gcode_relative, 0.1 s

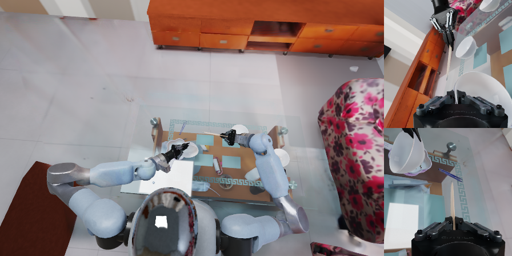R 516 -200 161, 41 55 -73, 90 -10 43, 5. L 441 -15 168, 66 -67 -34, -59 -18 -79, 7. Camera 46 -43 1226, 43 1 -90, 8 -100 2

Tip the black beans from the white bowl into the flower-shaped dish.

T1 G91 G1 X0.0 Y0.0 Z0.0 A0.0 B0.0 C0.0 S0.0
T2 G91 G1 X-0.2 Y-14.0 Z-1.7 A-1.1 B4.2 C0.6 S0.0
